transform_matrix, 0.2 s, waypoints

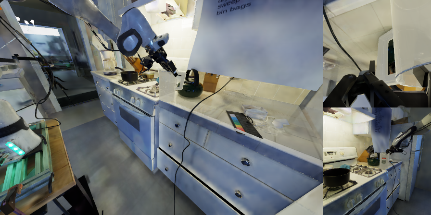R 719 -307 191, 61 -26 -75, 38 92 0, 62. Camera 207 -698 310, 64 60 -48, 69 -72 2
matrix: -0.689 0.384 0.614 0.719 0.284 0.923 -0.258 -0.307 -0.667 -0.004 -0.745 0.191; gripper: 0.062

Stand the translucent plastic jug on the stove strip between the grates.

matrix: -0.687 0.380 0.620 0.726 0.283 0.925 -0.254 -0.307 -0.670 0.001 -0.742 0.186; gripper: 0.019
